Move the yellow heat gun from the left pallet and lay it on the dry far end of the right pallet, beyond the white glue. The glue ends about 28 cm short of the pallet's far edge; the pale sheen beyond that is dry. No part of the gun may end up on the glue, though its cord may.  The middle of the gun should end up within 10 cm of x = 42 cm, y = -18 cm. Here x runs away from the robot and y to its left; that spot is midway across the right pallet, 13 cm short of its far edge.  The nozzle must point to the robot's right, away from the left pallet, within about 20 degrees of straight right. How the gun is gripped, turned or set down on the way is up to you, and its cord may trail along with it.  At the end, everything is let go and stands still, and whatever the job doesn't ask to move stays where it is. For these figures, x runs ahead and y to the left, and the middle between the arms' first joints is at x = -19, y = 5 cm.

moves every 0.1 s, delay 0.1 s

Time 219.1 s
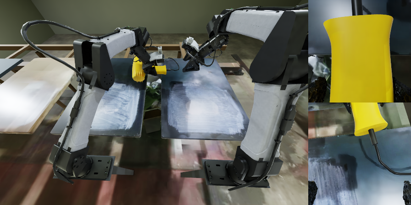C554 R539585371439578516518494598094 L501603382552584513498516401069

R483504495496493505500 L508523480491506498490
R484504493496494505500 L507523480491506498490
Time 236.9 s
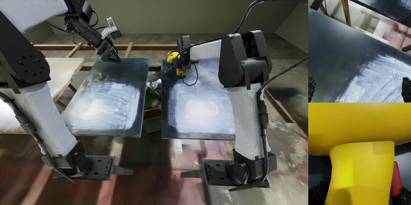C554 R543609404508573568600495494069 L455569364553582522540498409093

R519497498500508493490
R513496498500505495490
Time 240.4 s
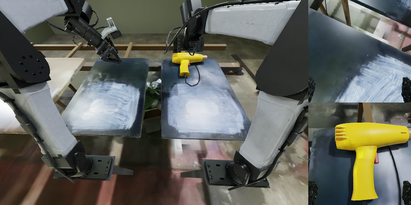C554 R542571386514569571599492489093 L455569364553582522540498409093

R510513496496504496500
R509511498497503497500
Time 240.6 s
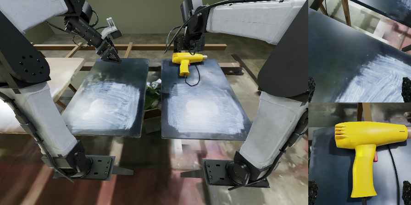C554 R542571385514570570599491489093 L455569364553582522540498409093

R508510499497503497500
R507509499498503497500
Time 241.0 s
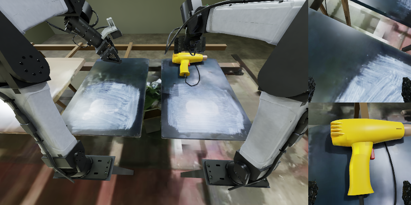C554 R543571384517571569599489487093 L455569364553582522540498409093

R502507501
R501506501
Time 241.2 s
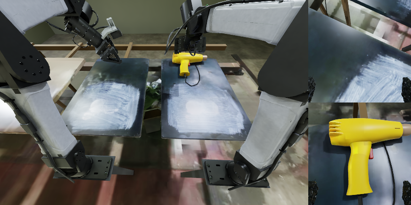C554 R544572384517571569598489487093 L455569364553582522540498409093

R500506501
R500506501
R499506501
R499505501
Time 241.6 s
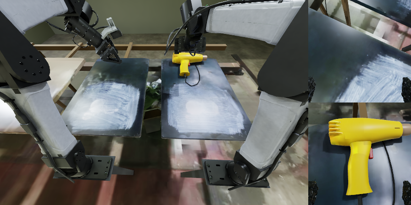C554 R544572384518571568598488487093 L455569364553582522540498409093

R500503501
hold
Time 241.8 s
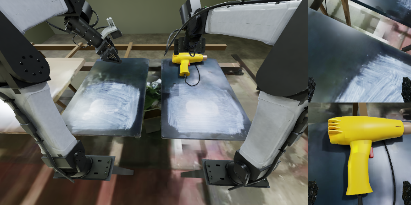C554 R544573384518571568598488487093 L455569364553582522540498409093

hold
hold
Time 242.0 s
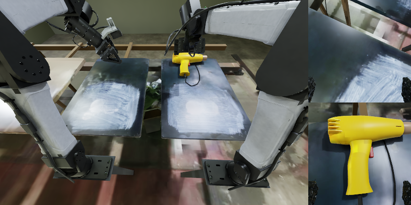C554 R544573384518571568598488487093 L455569364553582522540498409093

hold
hold
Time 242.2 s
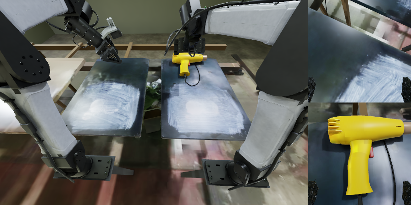C554 R544573384518571568598488487093 L455569364553582522540498409093

hold
hold
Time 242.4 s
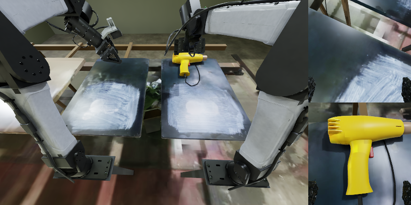C554 R544573384518571568598488487093 L455569364553582522540498409093

hold
hold
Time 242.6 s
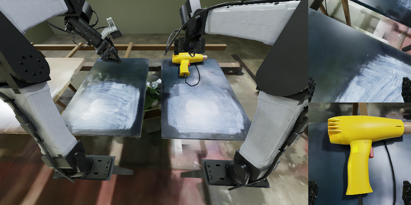C554 R544573384518571568598488487093 L455569364553582522540498409093

hold
hold
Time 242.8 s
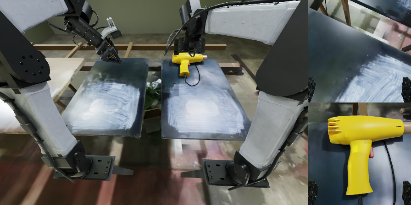C554 R544573384518571568598488487093 L455569364553582522540498409093

hold
hold
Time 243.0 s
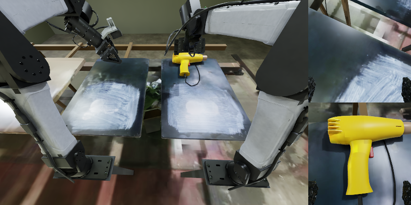C554 R544573384518571568598488487093 L455569364553582522540498409093

done
